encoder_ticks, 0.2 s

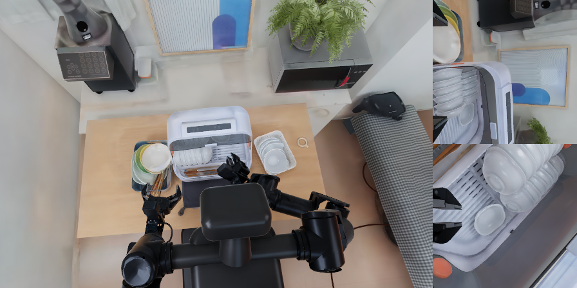R joints -7 -34 59 -125 -21 53 -43, 368 -53 132, 84 17 -52, 46 -73 51, 19. L joints 71 12 7 -151 10 4 -2, 257 229 279, 95 -16 -26, -16 -99 -1, 107. Camera 44 30 1294, 32 -2 -95, -9 -100 -2
1972,1658,2718,624,1815,2656,1560,19,2853,2186,2133,336,2162,2094,2020,107

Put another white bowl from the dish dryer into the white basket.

1821,1637,2812,695,1862,2646,1728,20,2853,2186,2133,336,2162,2094,2020,107
